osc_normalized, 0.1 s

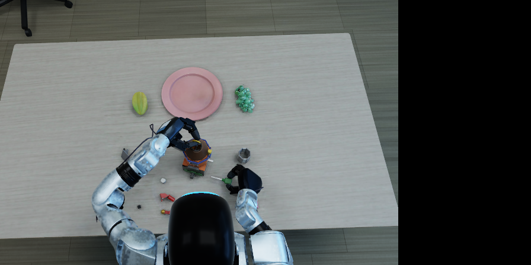R 232 -100 43, 23 76 -61, 96 -29 0, 19, tips -51 70 118, -48 94 126, -62 41 42. L 324 12 206, -26 -74 -61, 95 -32 -2, 7, tips 4 82 128, 4 92 126, 45 43 58. Camera -10 0 1082, 38 0 -92, -4 -100 -1

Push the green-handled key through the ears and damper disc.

[-0.002, -0.001, 0.019, 0.000, 0.000, 0.000, 1.00, 0.000, 0.000, 0.000, 0.000, 0.000, 0.000, 0.000, 0.000, 0.000, 0.000, 0.000, 0.000, 0.000, 0.000, 0.000, 1.00, 0.000, 0.000, 0.000, 0.000, 0.000, 0.000, 0.000, 0.000, 0.000]
